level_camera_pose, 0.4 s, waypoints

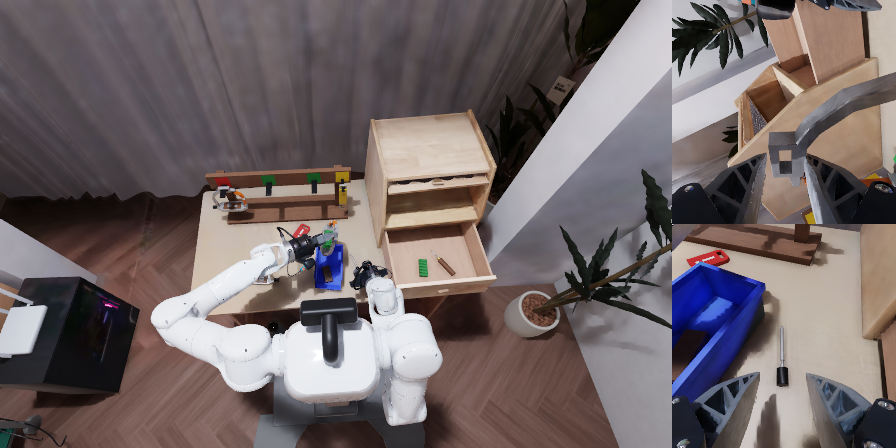R 85 1265 516, -27 70 66, 93 0 38, 38. L -29 1077 577, 88 13 45, -30 90 32, 26. Camera 1333, -1 87 50, 100 1 0
R521816379473570566593500538038 L493769394588513545470590532026

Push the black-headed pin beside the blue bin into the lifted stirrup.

R520827382473570566593500538038 L493769394588513545470590532000
